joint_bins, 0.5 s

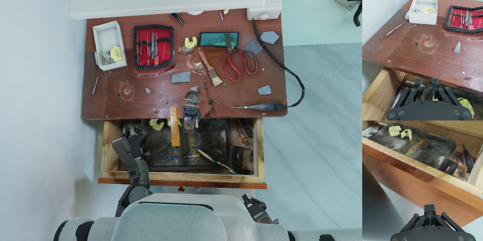R joints 2 67 -118 -113 5 -31 -69, 51 -150 -45, 73 46 -50, 53 -85 0, 0. L joints 49 24 26 -133 -13 3 53, 282 239 46, 86 31 -40, 34 -94 -1, 20. Camera 170 -70 973, 15 14 -98, 2 -99 -14

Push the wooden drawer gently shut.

107 125 151 133 128 127 130 0 128 128 128 128 128 128 128 72
